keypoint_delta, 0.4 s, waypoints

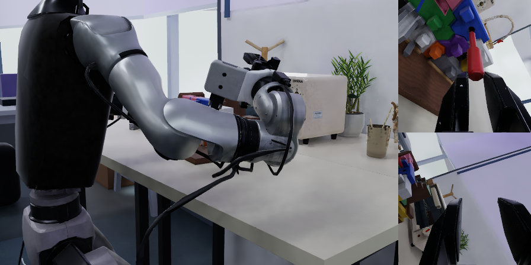R 78 19 715, -24 -33 91, 26 -93 -27, 33. L -74 123 933, 95 13 28, 24 -87 -43, 14. Camera 236, 0 19 98, 100 0 0

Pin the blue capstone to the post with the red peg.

R472546484589430492607449451 L500500500496513506503488493
